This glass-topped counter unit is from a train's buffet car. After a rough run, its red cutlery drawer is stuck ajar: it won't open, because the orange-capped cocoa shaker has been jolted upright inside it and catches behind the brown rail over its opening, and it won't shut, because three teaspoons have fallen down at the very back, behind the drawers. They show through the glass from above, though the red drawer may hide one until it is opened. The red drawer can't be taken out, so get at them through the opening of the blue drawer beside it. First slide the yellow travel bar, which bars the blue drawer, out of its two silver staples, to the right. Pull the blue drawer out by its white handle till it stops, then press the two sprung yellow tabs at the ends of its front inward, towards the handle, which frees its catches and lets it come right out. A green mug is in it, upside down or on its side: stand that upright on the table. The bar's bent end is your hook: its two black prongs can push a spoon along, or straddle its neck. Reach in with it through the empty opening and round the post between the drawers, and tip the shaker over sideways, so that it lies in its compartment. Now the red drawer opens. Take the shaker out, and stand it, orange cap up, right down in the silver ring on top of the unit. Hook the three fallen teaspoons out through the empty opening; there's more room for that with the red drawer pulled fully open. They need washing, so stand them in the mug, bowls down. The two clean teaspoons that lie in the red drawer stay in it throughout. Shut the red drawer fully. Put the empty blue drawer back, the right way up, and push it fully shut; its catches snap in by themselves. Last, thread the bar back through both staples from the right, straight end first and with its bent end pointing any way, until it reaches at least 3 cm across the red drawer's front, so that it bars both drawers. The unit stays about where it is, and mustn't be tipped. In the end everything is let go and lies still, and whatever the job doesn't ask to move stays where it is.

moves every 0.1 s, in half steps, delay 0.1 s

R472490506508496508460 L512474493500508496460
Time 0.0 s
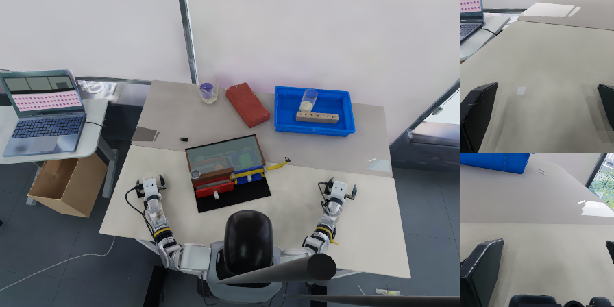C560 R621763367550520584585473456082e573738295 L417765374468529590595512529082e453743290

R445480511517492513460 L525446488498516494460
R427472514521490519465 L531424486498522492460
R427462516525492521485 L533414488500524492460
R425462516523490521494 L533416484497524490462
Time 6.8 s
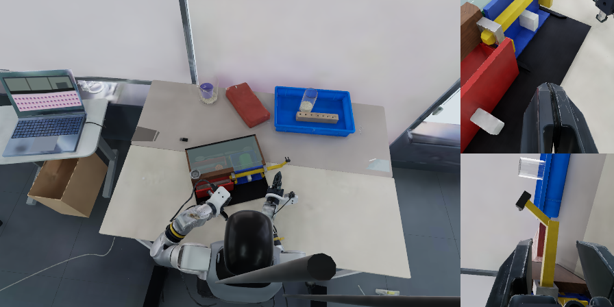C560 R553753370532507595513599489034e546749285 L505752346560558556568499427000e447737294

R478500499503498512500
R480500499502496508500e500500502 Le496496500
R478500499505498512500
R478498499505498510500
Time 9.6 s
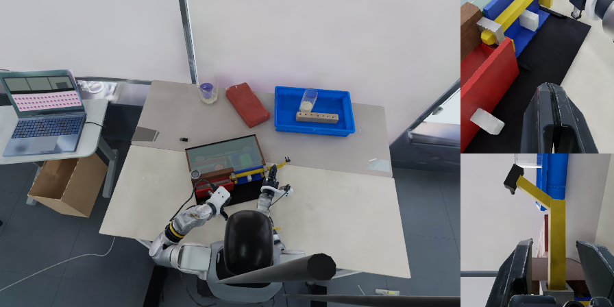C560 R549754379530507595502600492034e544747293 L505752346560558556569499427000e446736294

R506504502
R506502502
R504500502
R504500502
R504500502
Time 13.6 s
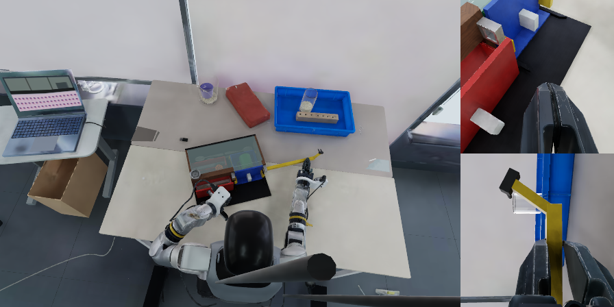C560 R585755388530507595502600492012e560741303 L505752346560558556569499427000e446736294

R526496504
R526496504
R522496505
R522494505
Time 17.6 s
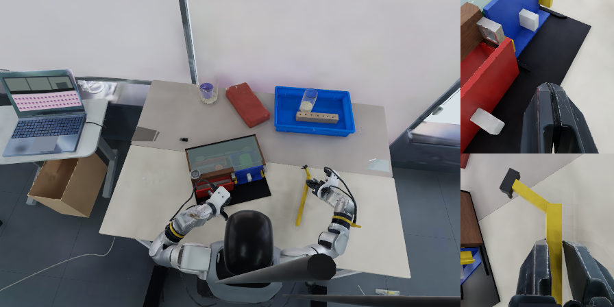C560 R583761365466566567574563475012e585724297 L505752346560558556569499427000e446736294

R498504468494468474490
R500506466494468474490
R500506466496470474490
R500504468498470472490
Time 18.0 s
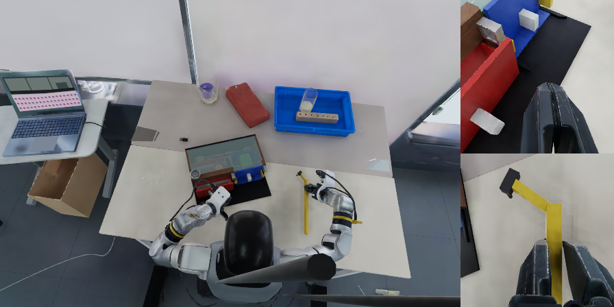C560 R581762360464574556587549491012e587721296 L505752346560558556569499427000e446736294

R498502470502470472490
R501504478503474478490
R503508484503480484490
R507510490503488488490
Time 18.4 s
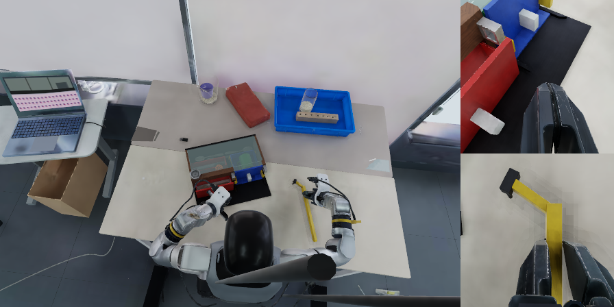C560 R579764354465580548593535508012e588719293 L505752346560558556569499427000e446736294

R512506493503494490490
R512504499504498494490
R514506503
R514510501
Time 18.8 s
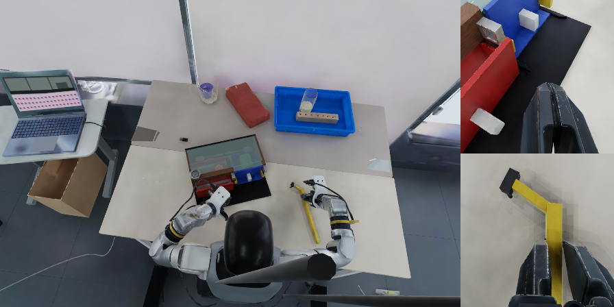C560 R578766353466582546594530515012e589719292 L505752346560558556569499427000e446736294

R514512501502506502490
R514506501502506502490
R514500503502506502490
R514500501502508502490
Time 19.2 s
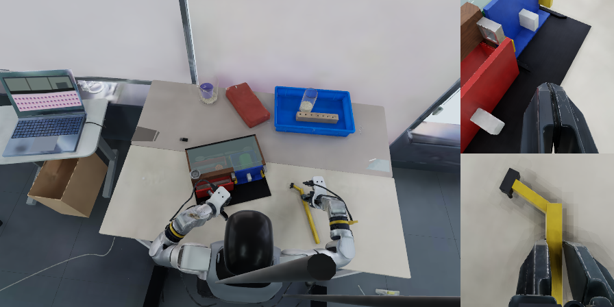C560 R578768353466582547594530517012e588720292 L505752346560558556569499427000e446736294

R514500501500508502490
R514500501500508502490
R514500499500508500490
R512498499
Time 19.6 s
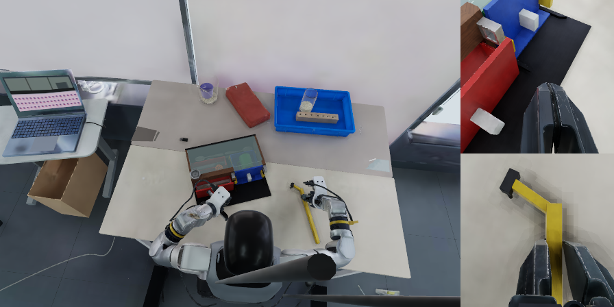C560 R579768353466581548594530515012e588720292 L505752346560558556569499427000e446736294

R508500500
hold
hold
hold
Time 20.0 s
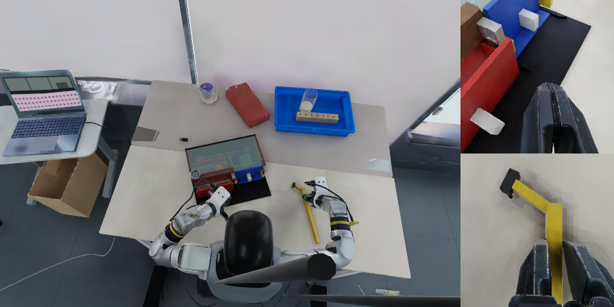C560 R580768353467581548595530514012e588720291 L505752346560558556569499427000e446736294

hold
R500492500500500502540
R500484500500500500540
R488458503506498500540
R478436505510498495540
R445444517524496497529
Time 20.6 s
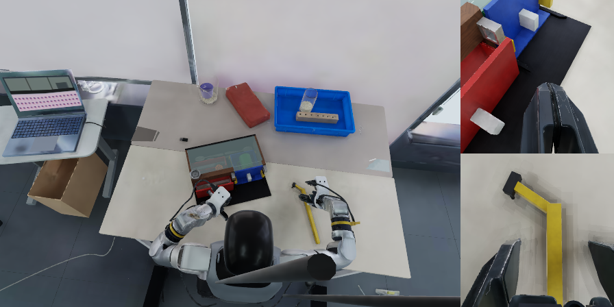C560 R580765353468581549595529513060e589720290 L505752346560558556569499427000e446736294

R425464526534494496514
R425482526534494498500
R426478532538494496500
R424480533540496496500
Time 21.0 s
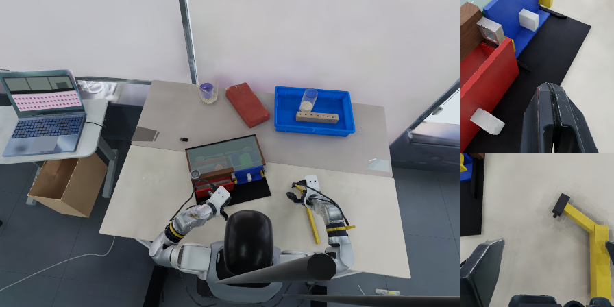C560 R568761356469573561595524519081e587725287 L505752346560558556569499427000e446736294

R428484528536496496500
R430484530538496492500
R424488529538496492500
R425490524536494494500
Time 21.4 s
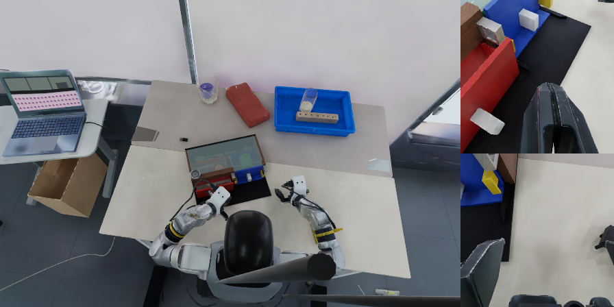C560 R555760360470560574595518525081e582732286 L505752346560558556569499427000e446736294

R425488522536494494500
R429488522534496494500
R429488520532494494500
R449488513524494495500
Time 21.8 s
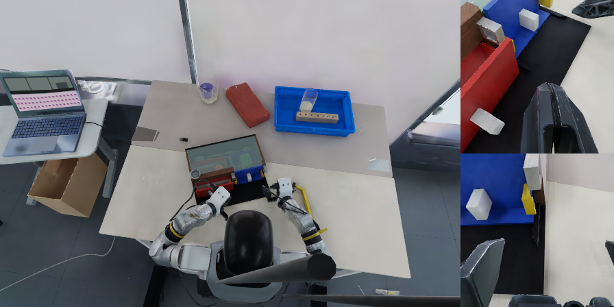C560 R544760363470547583595511529081e576738286 L505752346560558556569499427000e446736294

R456490509520498495500
R458492506518502495500
R458492504516504495500
R464492502514502495500
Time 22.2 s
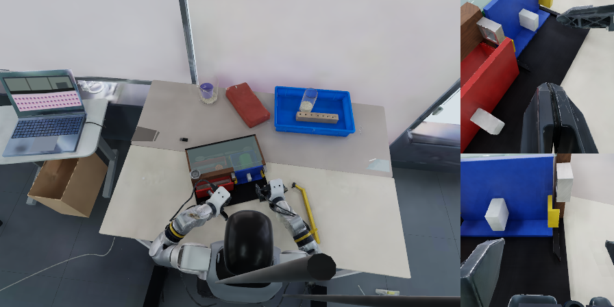C560 R538760365473541587596506527081e572741286 L505752346560558556569499427000e446736294

R468492502512500497500
R470492502512500497500
R470492500510500497500
R470490500510500497500
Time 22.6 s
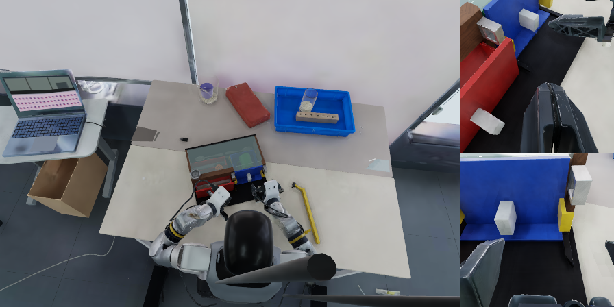C560 R535761365476538589597503525081e570743286 L505752346560558556569499427000e446736294

R470490500510498497500
R476490501508498500500
R482490501506496500500
R484488501506496502500
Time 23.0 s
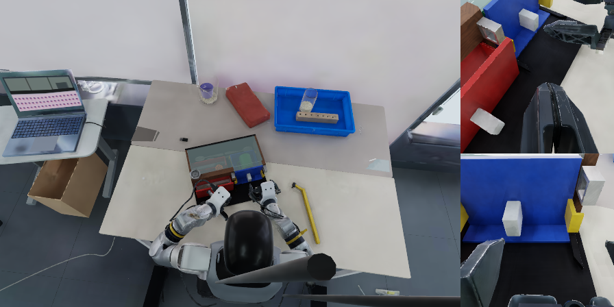C560 R533761365478537590597501523081e568744287 L505752346560558556569499427000e446736294

R484488499506496502500
R484488499506496502500
R484488499504496502500
R486490499
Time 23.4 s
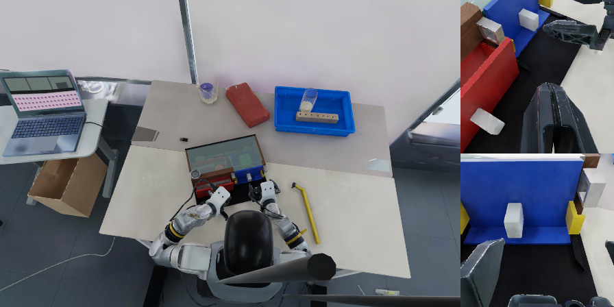C560 R533761365478536591597501524081e568744287 L505752346560558556569499427000e446736294

R490490499
R494494500
hold
hold
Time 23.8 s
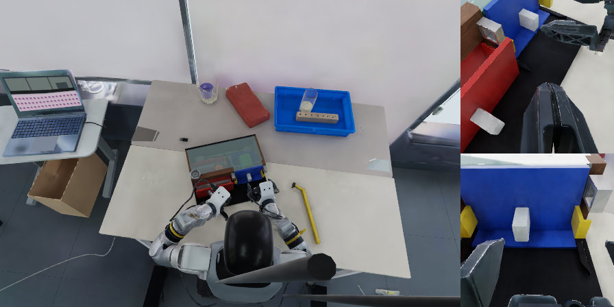C560 R531759365476534591597501525081e567744287 L505752346560558556569499427000e446736294

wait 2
R499504510
R495508522
R498514528
R497516524
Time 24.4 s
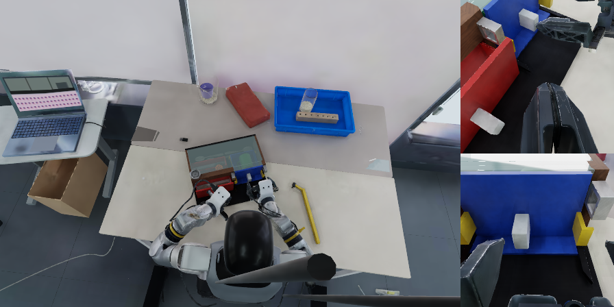C560 R531759367476534591597501525081e567744289 L505752346560558556569499427000e446736294

R499514518
R499510512
R501510510
R499508512
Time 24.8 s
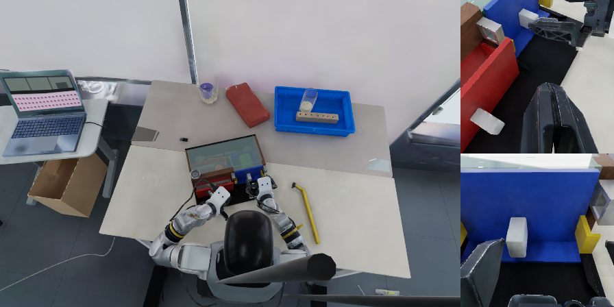C560 R530761370477534591597501525081e565744291 L505752346560558556569499427000e446736294

R497508516
R497508516
R501508510
R502506506
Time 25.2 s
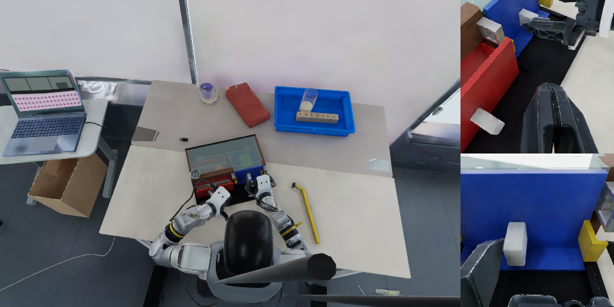C560 R530762373477534591597501524081e564744293 L505752346560558556569499427000e446736294

hold
hold
hold
hold
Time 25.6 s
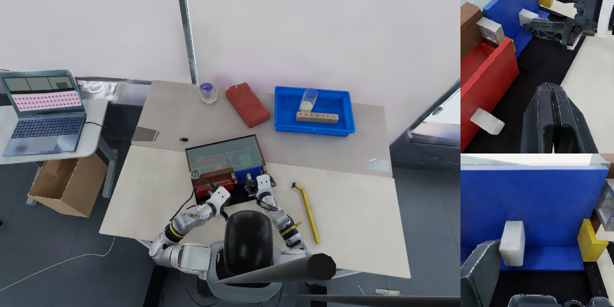C560 R530763373477534591597501524081e564744293 L505752346560558556569499427000e446736294

R498500500500500500460
R496500500500500500460
R500500500500502498460
R502500500500500498460
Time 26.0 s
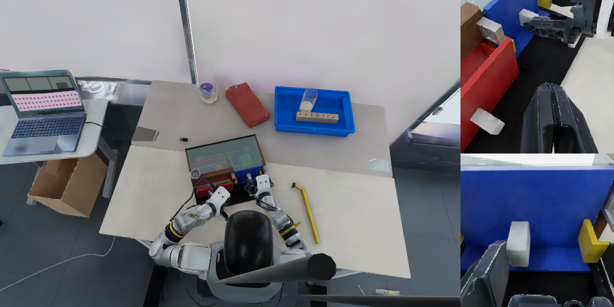C560 R529763373476534591597501525067e564744293 L505752346560558556569499427000e446736294

R509500475500500498460 L504512506
R513500455500500498460 L507522512
R512500457 L507522514
R512500463 L509520512
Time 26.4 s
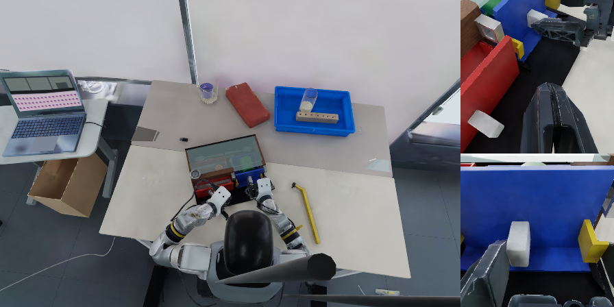C560 R530763369476534591597501526067e565744290 L506754347559558556569499427000e446736294

R510500465 L509518512
R510500463 L509516512
R508500469 L509514510
R507500480 L506508506
